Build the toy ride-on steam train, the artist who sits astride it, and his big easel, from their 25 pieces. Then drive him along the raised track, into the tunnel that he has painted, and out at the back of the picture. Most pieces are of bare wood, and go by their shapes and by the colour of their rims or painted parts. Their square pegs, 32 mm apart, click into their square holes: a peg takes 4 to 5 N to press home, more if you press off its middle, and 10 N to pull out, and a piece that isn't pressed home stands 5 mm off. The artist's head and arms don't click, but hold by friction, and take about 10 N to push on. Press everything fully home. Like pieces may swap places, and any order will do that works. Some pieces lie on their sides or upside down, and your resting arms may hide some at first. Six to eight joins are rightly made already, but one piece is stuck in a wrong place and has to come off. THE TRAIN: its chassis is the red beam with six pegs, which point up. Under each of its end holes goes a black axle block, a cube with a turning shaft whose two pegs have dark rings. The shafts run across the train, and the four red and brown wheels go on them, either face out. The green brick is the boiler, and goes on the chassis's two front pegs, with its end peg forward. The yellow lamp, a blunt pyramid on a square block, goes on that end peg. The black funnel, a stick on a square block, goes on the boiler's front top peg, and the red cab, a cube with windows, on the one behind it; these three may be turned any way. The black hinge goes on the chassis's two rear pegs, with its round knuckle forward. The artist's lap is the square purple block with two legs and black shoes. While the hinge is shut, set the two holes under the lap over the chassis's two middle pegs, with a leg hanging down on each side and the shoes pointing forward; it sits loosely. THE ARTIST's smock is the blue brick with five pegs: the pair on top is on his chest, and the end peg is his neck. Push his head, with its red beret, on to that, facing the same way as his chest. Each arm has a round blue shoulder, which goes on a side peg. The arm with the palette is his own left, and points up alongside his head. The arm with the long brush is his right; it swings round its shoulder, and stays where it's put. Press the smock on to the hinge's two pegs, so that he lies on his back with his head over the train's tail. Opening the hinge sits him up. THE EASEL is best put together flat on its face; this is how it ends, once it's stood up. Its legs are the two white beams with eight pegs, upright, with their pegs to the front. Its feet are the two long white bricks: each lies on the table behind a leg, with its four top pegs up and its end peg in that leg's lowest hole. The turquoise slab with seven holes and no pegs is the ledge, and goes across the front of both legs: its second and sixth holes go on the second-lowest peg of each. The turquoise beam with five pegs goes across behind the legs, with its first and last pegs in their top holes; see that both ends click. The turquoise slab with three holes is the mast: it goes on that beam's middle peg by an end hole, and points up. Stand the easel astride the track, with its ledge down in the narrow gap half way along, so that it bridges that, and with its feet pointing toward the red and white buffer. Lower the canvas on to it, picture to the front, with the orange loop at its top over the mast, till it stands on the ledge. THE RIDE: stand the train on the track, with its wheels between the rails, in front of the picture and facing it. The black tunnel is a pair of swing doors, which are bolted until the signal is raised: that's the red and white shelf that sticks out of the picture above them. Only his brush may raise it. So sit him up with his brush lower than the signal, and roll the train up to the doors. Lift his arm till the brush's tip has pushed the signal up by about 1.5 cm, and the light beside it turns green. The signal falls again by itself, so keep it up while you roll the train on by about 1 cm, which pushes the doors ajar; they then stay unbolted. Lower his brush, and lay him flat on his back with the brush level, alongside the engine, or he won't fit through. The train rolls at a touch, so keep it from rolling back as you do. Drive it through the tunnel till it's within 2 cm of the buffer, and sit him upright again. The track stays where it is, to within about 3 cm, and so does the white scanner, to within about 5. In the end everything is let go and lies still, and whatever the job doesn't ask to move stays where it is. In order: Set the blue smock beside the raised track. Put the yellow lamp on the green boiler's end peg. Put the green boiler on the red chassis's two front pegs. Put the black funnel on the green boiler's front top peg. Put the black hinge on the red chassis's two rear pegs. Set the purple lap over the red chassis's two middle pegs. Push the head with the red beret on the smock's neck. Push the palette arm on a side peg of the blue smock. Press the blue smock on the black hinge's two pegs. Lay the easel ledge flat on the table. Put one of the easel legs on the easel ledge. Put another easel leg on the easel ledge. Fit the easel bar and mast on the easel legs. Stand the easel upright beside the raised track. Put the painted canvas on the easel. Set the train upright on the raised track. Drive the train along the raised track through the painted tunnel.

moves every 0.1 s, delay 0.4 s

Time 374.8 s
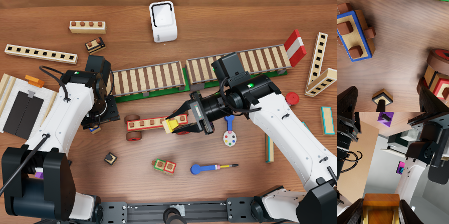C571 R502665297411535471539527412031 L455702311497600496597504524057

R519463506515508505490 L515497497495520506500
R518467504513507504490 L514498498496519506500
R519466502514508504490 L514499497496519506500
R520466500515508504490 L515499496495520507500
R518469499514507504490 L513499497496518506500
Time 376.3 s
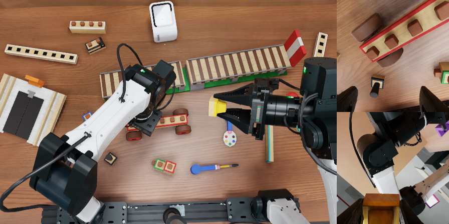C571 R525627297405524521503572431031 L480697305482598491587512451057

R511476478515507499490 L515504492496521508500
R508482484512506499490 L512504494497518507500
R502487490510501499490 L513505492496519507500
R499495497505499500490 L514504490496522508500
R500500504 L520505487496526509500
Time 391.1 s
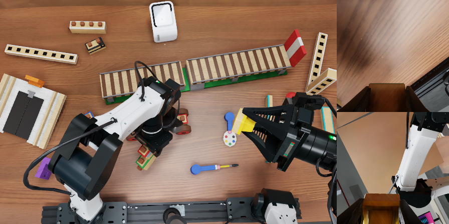C571 R532614286410515541494588453031 L490709289505590456576468443031

R492526529508498488490 L507484503495480489490
R491531533509501486490 L506483505496480489490
R488532533513501484490 L506482506496479488490
R489529528512501485490 L506483506496481489490
R488532527512501485490 L505482507496481489490
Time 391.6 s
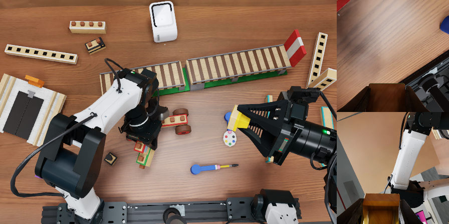C571 R529617291409518538501591458031 L487706292526585454586458471031

R484533527514500484490 L505482508496480488490
R485531523513500485490 L505482507497482489490
R484531522514500485490 L504481508497481488490
R481533521516500484490 L503480509496480487490
R483530517513500485490 L503481509497482488490
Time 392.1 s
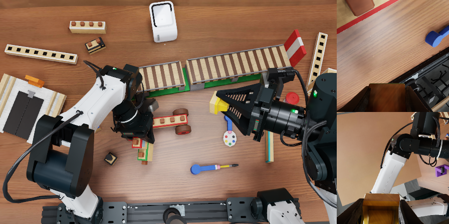C571 R522628301411527537517595473031 L485703296543580458586450494031

R482532516514500485490 L503481510497482488490
R480532515516499484490 L502479511497480487490
R482530512514499486490 L502480509497482488490
R482533511515499485490 L501479510497482487490
R479533509517498484490 L500478512497481486490
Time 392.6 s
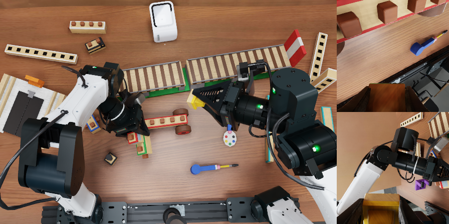C571 R514638307414534538533594490031 L483701300558574465581444515031

R482530507514498486490 L500480511498483487490
R482532505515498485490 L498478512498482486490
R480532503517498485490 L497477513498480485490
R483528502515498487490 L498478511498483486490
R484531501515499485490 L496477511498483485490
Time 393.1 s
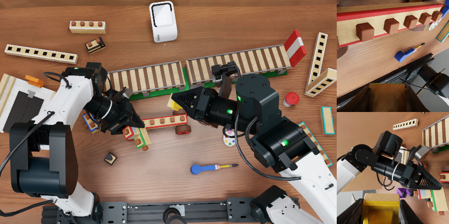C571 R503649308417540538547588510031 L479698304571566477570438536031

R481532498518498485490 L494476513498481484490
R485527498515498487490 L495479511499484486490
R488530497515499486490 L495477511499484486490
R488526496516499487490 L494477511500484485490
R487526494515498487490 L492477511500484486490
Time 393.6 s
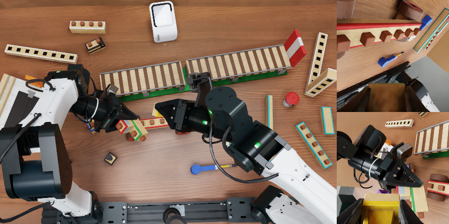C571 R493658305419543541556577530031 L474695309582557491552433553031

R489523501511500489490 L494478509501486487490
R490518508508501492490 L497479508502488488490
R491514509506501495490 L498480506502490489490
R492512508505501496490 L499481505501492489490
R493509505504501497490 L500482505502493490490
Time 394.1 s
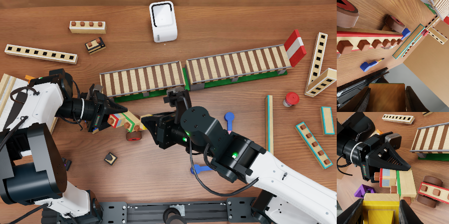C571 R487668302423546543563563545031 L468692313587548506534431563031

R494510504503501497490 L500483504502493491490
R494509504503501497490 L500484504502494491490
R494509504502500497490 L500483504502494492490
R494508504502500497490 L500483504503494492490
R496505503502500498490 L501484503503496493490
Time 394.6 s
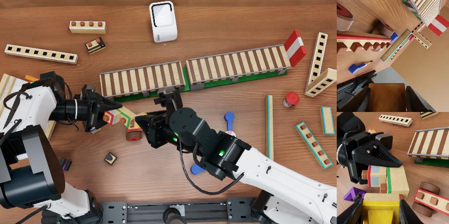C571 R483671304424546546565560548031 L466691314589543514524429566031

R497501502 L503484501502497493490
R497499502 L504485502503498494490
R498500502 L504485502503498494490
R498500502 L504485501503498495490
R498500502 L504486501503498495490
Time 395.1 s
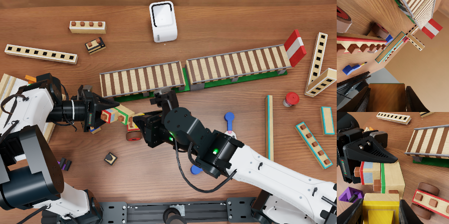C571 R482674305425547545566558548031 L465690315590541517519429568031

R498500502 L504486501503498495490
R498500502 L503486501503498495490
R498499501 L504486501503498495490
R498498501 L504486501504498495490
R499497501 L504486501503498495490
R499497501 L504485501503498495490
R499497501 L504485501503498495490
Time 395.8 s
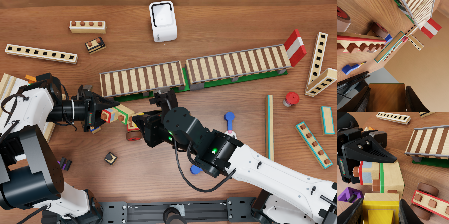C571 R481674305425548546566557549031 L465690315590541517519429568031

R499497501 L504485501504498495490
R499497501 L504485501504498495490
R499497501 L504485501504498495490
R499497501 L504486501503498495490
R499497501 L504486501503498495490
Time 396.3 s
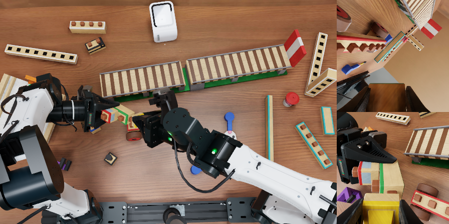C571 R481674305425548546566557549031 L465690315590541517519430569031

R499497500 L504486501503499495490
R499497500 L504486501504499495490
R499497500 L503486502505499495490
R499497500 L503486502504499495490
R499497500 L503486502504499495490
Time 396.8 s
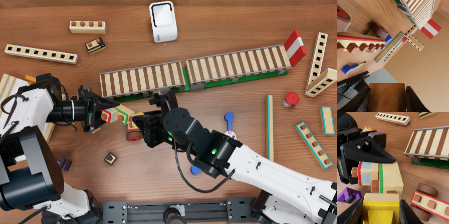C571 R481674305425548546566557549031 L465690315590541518519430568031

R499497500 L503486502504498495490
R499497501 L503486502504498495490
R499497501 L504484502504498494490
R499498501 L504483501504498493490
L505481502505498493490
L505480502505498493490
L504484501504498494490
L503488501503499496490
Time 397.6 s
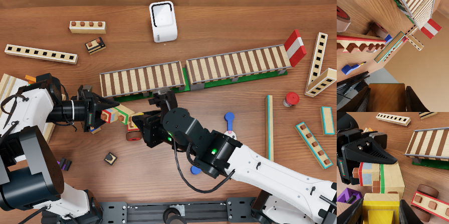C571 R481674305425547546566557549031 L465690315590540518518429568031

L503490501503499497490
L503490501503499497490
L503489500503499496490
L503489500502499496490
L503489501503499497490
L503489501503499497490
L503489501503499496490
L503489501503499496490
L503489501503499497490
L503489501503499496490
L503489501503499496490
L503489501503499496490
L503489501503499497490
L503489501503499497490
L503490501503499497490
L503490501503499497490
L503490500503499496490
L503489500502499496490
L503490500503499496490
L503490501503499497490
L503490501503499497490
L503490500503499497490
L503490500502499497490
L503490500502499496490
L503490500502499497490
L503490501503499497490
L503489501503499496490
L503487500503499496490
L504486500504498495490
L504484500504498495490
L503488500503499496490
L502493501501499497490
L501494501
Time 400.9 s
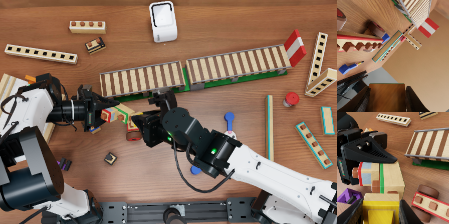C571 R481674305425547546566557549031 L465689316590539519517428567031

L501494501
L501494501
L501494501
L502494501
L502494501
L502495501
L502495501
L501496501
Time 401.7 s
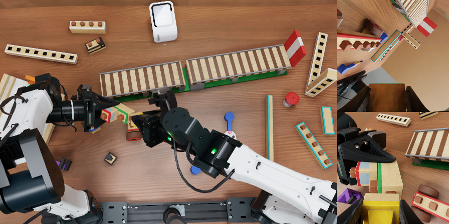C571 R481674305425547546566557549031 L465688315590538520516427567031

L501496501
L501496501
L501496501
L501496501
L501496501
L501497500
L501498500
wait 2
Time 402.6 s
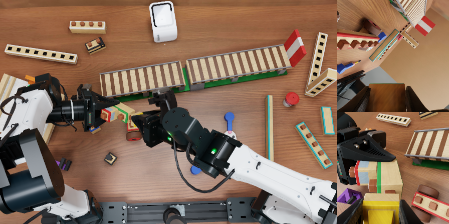C571 R481674305425547546566557549031 L465687316591536520515427566031

hold
hold
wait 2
R498503502500501501490 L500499500
R496506503501502502490
R497508503
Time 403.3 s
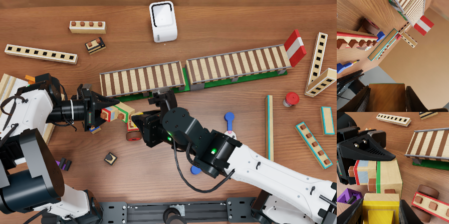C571 R481674305425547546566557549031 L465687316591536520514427567031

R499512501
R500514501498501498490
R500513500
R500511500 L500499501
R502511499
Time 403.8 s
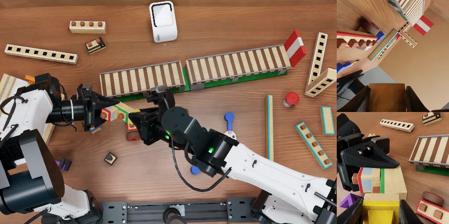C571 R479673307424543548564558550031 L465686316591536520514427567031

R502513499 L501498500
R503515499498501497490 L501498500
R504517499498501497490 L501498500501500499490
R505517499498501497490 L501498501
R505517498498501497490 L502498500
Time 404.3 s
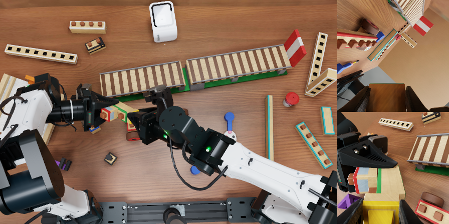C571 R478674308424544548564558550031 L465686316591536521514427567031

R505517498498501497490 L503497500
R506517498498501497490 L503497500
R506517498498501497490 L502497499
R506516497498501497490 L502497499
R506517497498501496490 L502497499
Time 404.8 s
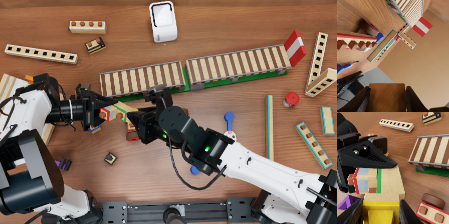C571 R477674308424543548564558550031 L464687316591536522513426566031

R506517497498501496490 L503497499
R506516497498501497490 L503497499
R506516498498501497490 L503497499
R506517497498501497490 L502497499
R506516497498501497490 L502497499
R506517497497501496490 L502497499
R506516497497501496490 L503497499
R506516497498501497490 L503497499
R506516497498501497490 L503497499
R506516497497501496490 L502497499
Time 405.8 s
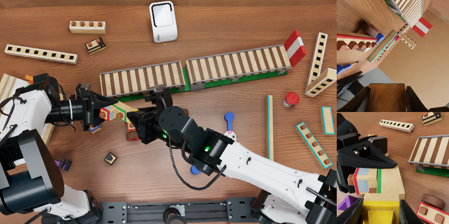C571 R477674308424543548564558550031 L464687316591536522513426566031

R506516497497501496490 L502497499
R506516497498501497490 L503497499
R506516498498501497490 L503497499
R506517497497501496490 L503497499
R506516497497501496490 L502497499
R506516497498501497490 L502497499
R506516497498501497490 L503497499
R506516497497501496490 L503497499
R507522497497501495490 L504494500501500497490
R508526497496502494490 L506490500501500495490
R509531497495502492490 L506487501501499494490
R510534496495502492490 L506485502501499493490
R511536496495502491490 L506484502502499492490
R511536495494501491490 L506484502501499492490
R512539495494502490490 L506482502502498491490
R513541494494502490490 L506480503502498490490
R514544494493502489490 L507479503502498490490
R514544493493501489490 L507478503502498489490
R513542493493501489490 L507479502501498490490
R513541493493501490490 L507479502502498490490
R513540493493501490490 L508479502502499490490
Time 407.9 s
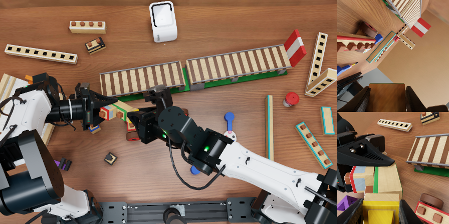C571 R478676308425544549565558549031 L464686317591535523512425565031

R512538493494501491490 L508481501501499490490
R512538493494500491490 L508481501501499490490
R512538493494500491490 L508481501501499490490
R512538492493500490490 L508481501501499490490
R512538492494500490490 L507481501501499490490
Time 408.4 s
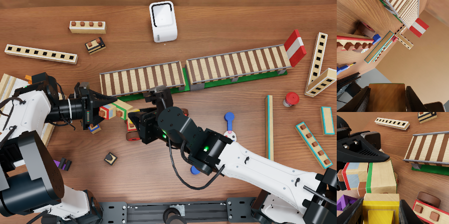C571 R478677309425545549566557548031 L464686317591535524511425566031

R508531494495500493490 L509485499501500492490
R505524496496500495490 L510489497500502494490
R502517498499500500490 L512493493499503495490
R499509500503499506490 L513497490498504497490
R498512501505499507490 L517494489497505495490
R498515502506499505490 L522491487497506493490
R498516502501500505490 L522491487498506493490
R500518502497501505490 L522492487499506494490
R500516501496501501490 L521492488499506493490
R501513501496501497490 L521490487498505492490
R501511501496501497490 L522489488498505491490
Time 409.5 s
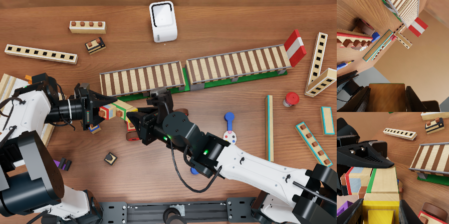C571 R477677309420532551559559555030 L464685317591534523510427567031

R501511501496501497490 L522489488498505491490
R502508499497500498490 L515493491500504495490
R502507497497500498490 L509496494501504497490
R503506497497500498490 L508497495501504498490
R503505496497499499490 L504499497502503500490
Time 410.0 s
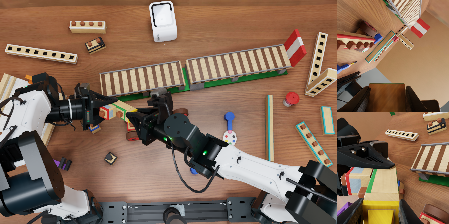C571 R476678309420531551558560555031 L464686317590536523512427567031

R503504495 L501501499503502501490
R504504495 L499503501503502502490
R504503494 L497504502503502503490
R504502494 L495505502503502504490
R505502495 L495505502503502504490
R505503496 L497505502503502504490
R505503497 L499503502503502503490
R505504498 L502502500502502502490
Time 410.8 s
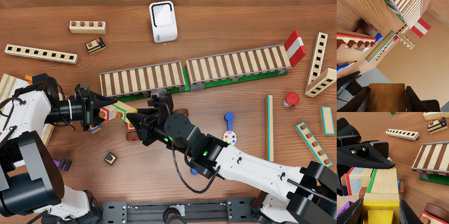C571 R477678309420531551558560555031 L464686316591536523512427568031

R504504498 L503501500502503501490
R504504497
R504504497 L501501500502502501490
R504504497 L501501500502502501490
R504504497 L501501500502502501490
R504504497 L501501500502502501490
R504504497 L501501500502502501490
R504504497
R503504497
R503504498 L501502501
R503505498 L500502502
R503505499 L500502502
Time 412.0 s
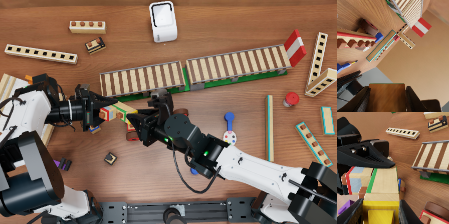C571 R477678308419532550558561555030 L464686316591536522512427567031

R503505499 L500502502
R503505499 L500502502
R503505499 L500502502
R503505499 L500502502
R502505498 L500501502
R502504499 L500501502
R502504499
R501503499 L499500502
R501503499 L499500502
R501503499 L499500502
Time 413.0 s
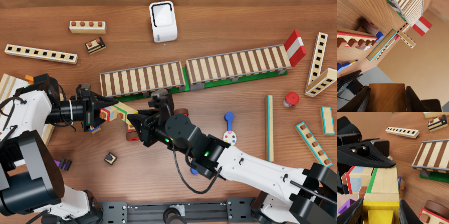C571 R477678308420532550558561554030 L465686316591536521513427567031

R501503499 L499500502
R501503499 L499500502
R501503499 L499500502
R501503500
R501503500499500500528
R500503500499500500528
R500502500500500500523 L498500501
R499498501 L499502499497499500490
R499497501 L499502499496498499490
R498497502 L499502499495498499490
R498495502 L499502499495498499490
R498495502 L499502499495498499490
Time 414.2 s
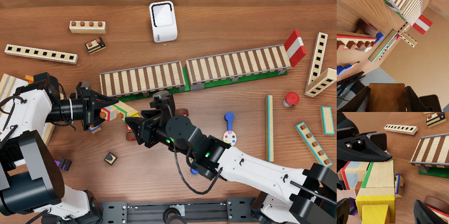C571 R478680307420534549558562552057 L465686316591536521515424563031

R498495502503499500500 L499502499495498499490
R498495502 L499502499495498499490
R498495502503499500500 L499502499495498499490
R498495502503499500500 L499502499495498499490
R498495502503499500500 L499502499495498499490
R498495502 L499502499496499499490
R498495502 L500502499
R498496502
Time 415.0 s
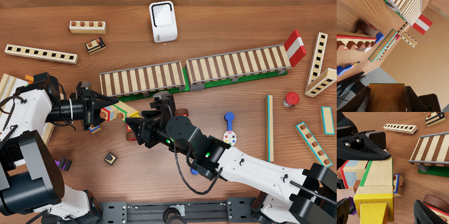C571 R478680307420534549559562552057 L465686316591536521515424564031

R498496502
R498496501
R498496501
R497496501
R498496501
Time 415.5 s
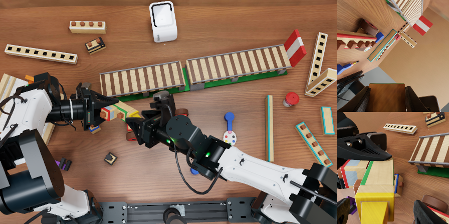C571 R478680308420534549559561553057 L465686316591536521514426565031

R498496501
R497496501
R498496501
R498496501
R498496501
R497496501
R498496501
R498496501
R498496501
R498496501
R505491496
R514486491
R521482487
R525483484
R524500476503496494500
R523512469505493488500
R511522471508489483506
R498524474509486482506
